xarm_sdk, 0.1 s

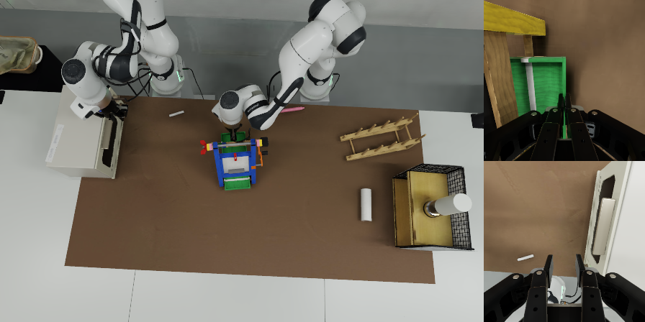R 398 -454 298, 0 0 -100, 6 -100 0, 32. L 350 -21 50, -2 -1 -100, -99 -12 2, 4. Camera 875 42 1449, -27 -1 -96, -4 100 0
right.set_servo_cartesian([397.6, -454.1, 298.1, -179.9, 0.1, 3.5])
right.set_gripper_position(313)
left.set_servo_cartesian([349.7, -20.8, 49.9, 179.0, -0.3, -83.2])
left.set_gripper_position(44)

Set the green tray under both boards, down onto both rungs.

right.set_servo_cartesian([397.6, -454.2, 297.9, -179.9, 0.1, 3.6])
right.set_gripper_position(317)
left.set_servo_cartesian([349.6, -20.8, 49.9, 178.9, -0.3, -83.2])
left.set_gripper_position(0)
